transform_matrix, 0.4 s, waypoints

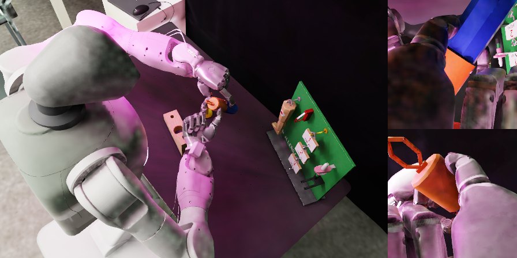R 428 -102 278, 54 -2 84, -9 -100 3, 41, tips -52 -71 200, -49 -124 200, -26 -78 97, -6 -81 91, 13 -87 80. L 484 -101 227, 8 -57 -82, 51 -68 53, 35, tips -51 77 194, -52 123 195, -28 80 95, -8 83 91, 11 89 81. Camera -20 -527 1156, 33 39 -86, 77 -64 0
right matrix: -0.837 -0.085 0.540 0.428 0.089 -0.996 -0.019 -0.102 0.540 0.032 0.841 0.278; gripper: 0.041; thumb: -0.052 -0.071 0.200; index: -0.049 -0.124 0.200; middle: -0.026 -0.078 0.097; ring: -0.006 -0.081 0.091; little: 0.013 -0.087 0.080
left matrix: 0.855 0.513 0.080 0.484 0.460 -0.678 -0.573 -0.101 -0.240 0.526 -0.816 0.227; gripper: 0.035; thumb: -0.051 0.077 0.194; index: -0.052 0.123 0.195; middle: -0.028 0.080 0.095; ring: -0.008 0.083 0.091; little: 0.011 0.089 0.081

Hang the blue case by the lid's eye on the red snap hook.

right matrix: -0.787 -0.049 0.615 0.430 0.060 -0.998 -0.002 -0.102 0.614 0.035 0.788 0.283; gripper: 0.000
left matrix: 0.815 0.578 0.026 0.481 0.490 -0.665 -0.563 -0.098 -0.308 0.472 -0.826 0.228; gripper: 0.000; thumb: -0.051 0.076 0.194
